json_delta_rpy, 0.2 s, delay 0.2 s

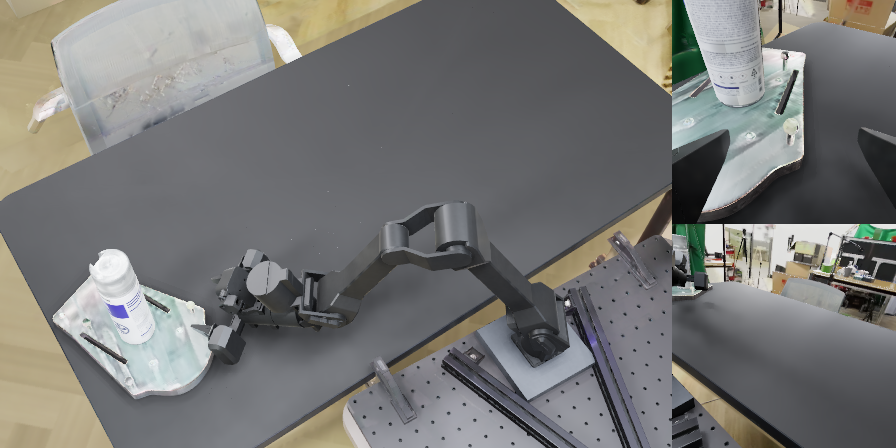R 318 442 67, 66 62 -42, 69 -72 2, 86. Camera -347 573 1261, 49 -27 -83, -49 -87 0

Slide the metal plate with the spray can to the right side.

{"arm": {"position": {"x": 3.4, "y": 2.8, "z": -4.1}, "rotation": {"roll": 0.1, "pitch": 0.3, "yaw": -0.2}, "grip": 0.41}}
